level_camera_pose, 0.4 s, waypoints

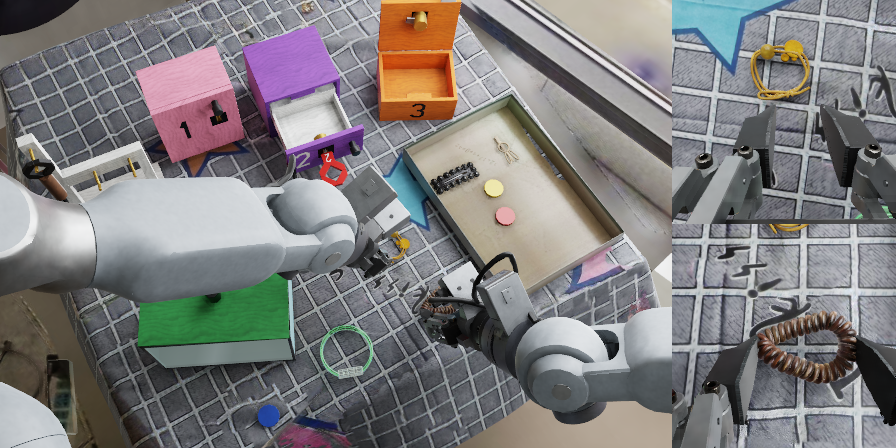R 152 961 299, -29 83 49, 86 0 51, 59. L 62 930 364, 32 92 25, 61 0 -79, 31. Camera 987, 0 92 40, 100 0 0
R538740325471583549586500551059 L516732341532592525561500421031

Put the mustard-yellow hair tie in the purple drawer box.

R537732325471582549586500551053 L515732341532591525561500421030
